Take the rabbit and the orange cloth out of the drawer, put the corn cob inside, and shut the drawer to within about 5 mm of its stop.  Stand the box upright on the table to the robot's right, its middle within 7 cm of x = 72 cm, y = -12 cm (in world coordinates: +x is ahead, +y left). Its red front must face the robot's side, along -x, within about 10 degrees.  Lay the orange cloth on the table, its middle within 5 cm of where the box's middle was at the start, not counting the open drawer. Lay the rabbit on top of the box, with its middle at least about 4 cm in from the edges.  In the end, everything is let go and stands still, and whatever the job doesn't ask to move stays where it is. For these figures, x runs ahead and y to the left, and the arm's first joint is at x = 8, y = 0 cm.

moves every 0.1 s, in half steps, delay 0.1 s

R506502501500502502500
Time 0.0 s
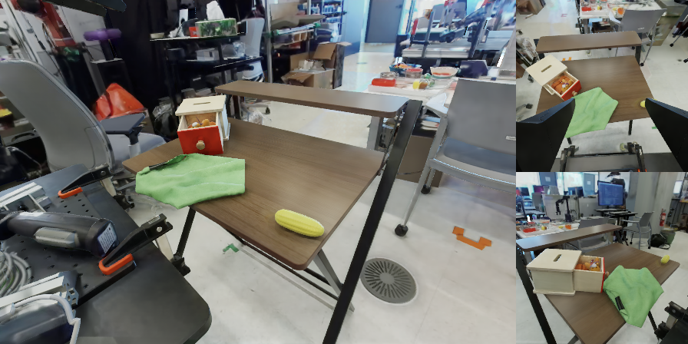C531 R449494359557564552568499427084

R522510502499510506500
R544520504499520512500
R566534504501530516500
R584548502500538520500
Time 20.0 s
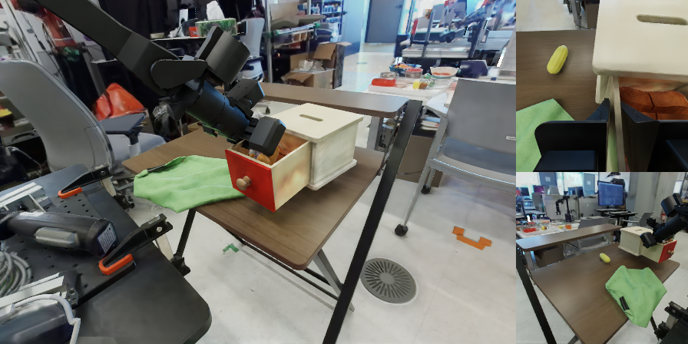C531 R500557372553571547569497428004

hold
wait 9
R500512498
R500522500
R498534500498500504497
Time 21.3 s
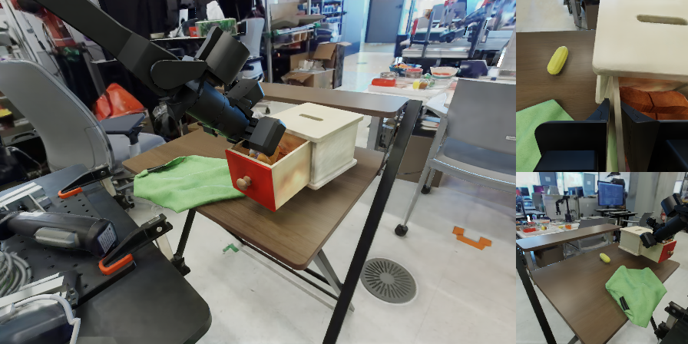C531 R501559371553570548569496428004

R498534502
R500530498498500504497
R498530500500500504497
R498532498497500506497
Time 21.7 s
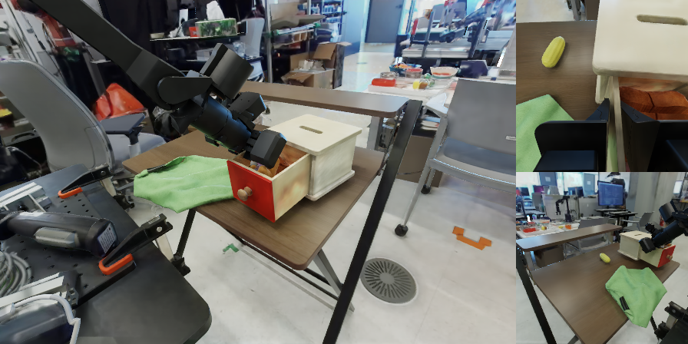C531 R500564371552572546569497428004

R498532498497500506497
R498528498
R496524498497500510497
R492522495495500516497
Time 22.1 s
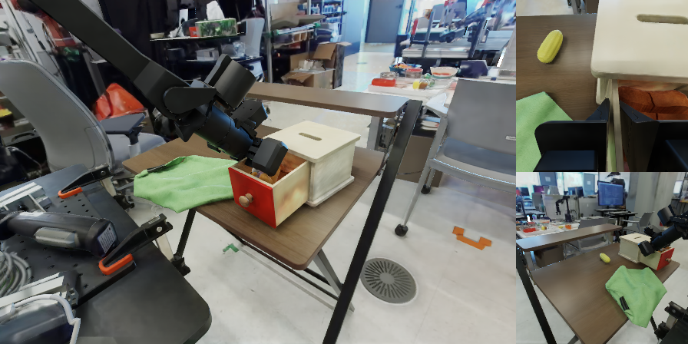C531 R501568371550573546569498428004

R493520493495500512497
R492518495497500506497
R494516495498500504517
R492514495498500504517
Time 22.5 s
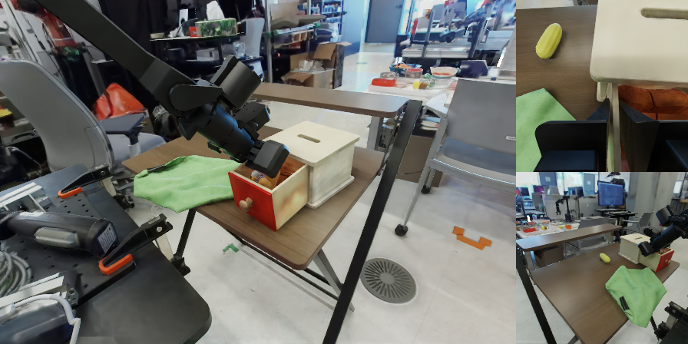C531 R500569371547576545570500428004

R494512495498500504515
R494514495
R494514495
R496508500
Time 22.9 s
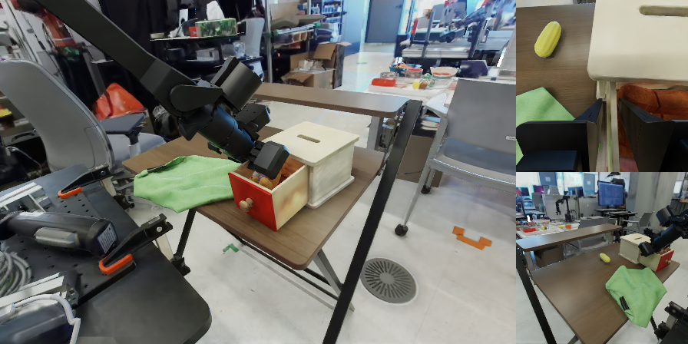C531 R500570371546577545569500428019

R496508500
R498504498
R489482489495500506500
R478460480491500509500
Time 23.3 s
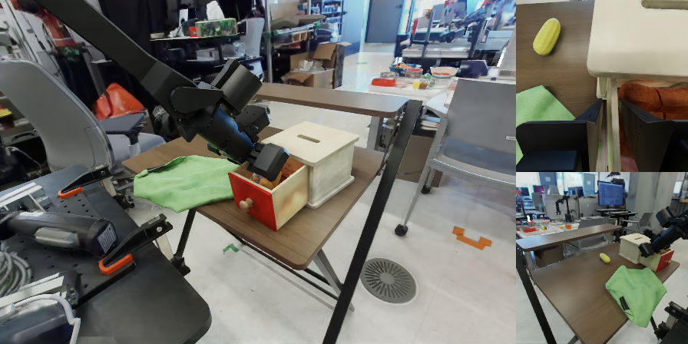C531 R499570370544578543569501428019

R475430464485500515507
R472414451480500520507
R487420439474498526526
R502436432473496528521
